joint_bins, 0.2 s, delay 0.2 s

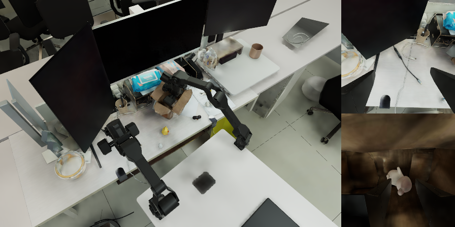R joints 18 136 128 -73 6 2, 479 -173 86, 17 -5 -98, 25 -96 9, 37. L joints 0 72 80 -49 1 0, 352 298 300, 75 -3 -66, -2 -100 2, 85. Camera -224 422 1230, 45 -36 -82, -62 -78 0

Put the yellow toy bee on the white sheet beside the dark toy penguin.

125 118 138 115 125 108 111 128 128 128 128 128 128 253
